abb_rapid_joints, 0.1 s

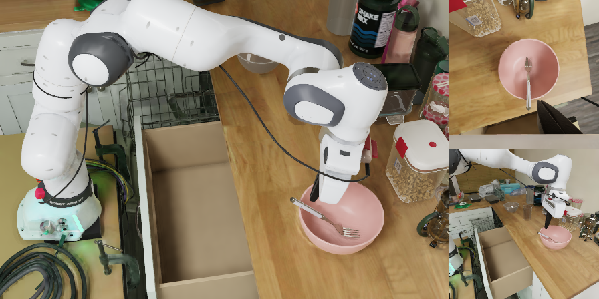R joints -13 16 -13 -92 1 101 39, 551 -264 438, -17 2 -99, -33 -94 4, 0. Camera 206 -950 1436, 13 65 -75, 98 -20 0
MoveAbsJ [-12.7,15.7,-13.0,-91.6,0.6,100.9,38.5], vmax, fine, tool0;
g_MoveTo 0.0;

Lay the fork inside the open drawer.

MoveAbsJ [-13.4,18.2,-12.6,-87.4,3.5,98.3,37.9], vmax, fine, tool0;
